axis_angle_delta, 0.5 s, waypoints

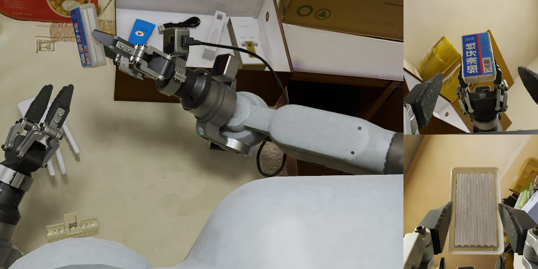R 463 192 275, 15 89 43, 57 28 -77, 51. L 395 237 244, 81 -44 38, -54 -36 76, 78. Camera -24 208 829, 49 -24 -84, -12 -97 20

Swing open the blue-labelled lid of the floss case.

right position: 0.5 0.5 0.6; rotation: 0.85 0.32 0.42 3.2; gripper: 3.9
left position: 1.2 -0.6 0.7; rotation: -0.87 -0.10 -0.48 1.7
